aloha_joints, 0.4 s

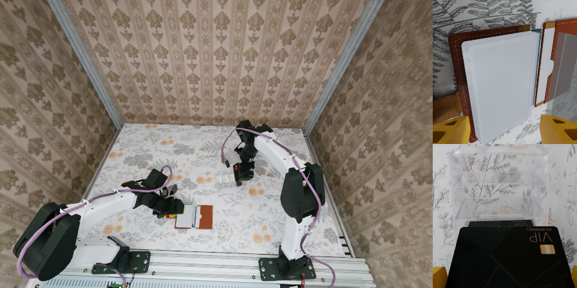R joints 18 110 98 -72 -9 -75, 353 -139 127, 3 18 -98, 99 13 6, 84. L joints -30 75 35 -33 30 -32, 176 122 46, -1 -56 -83, 1 -83 56, 48. Camera -116 -40 837, 65 1 -76, 3 -100 1
[-0.528, 1.314, 0.612, -0.578, 0.523, -0.555, 0.51, 0.313, 1.921, 1.711, -1.248, -0.150, -1.317, 0.91]

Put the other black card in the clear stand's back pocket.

[-0.526, 1.314, 0.617, -0.577, 0.528, -0.554, 0.52, 0.298, 1.967, 1.744, -1.311, -0.131, -1.324, 0.89]
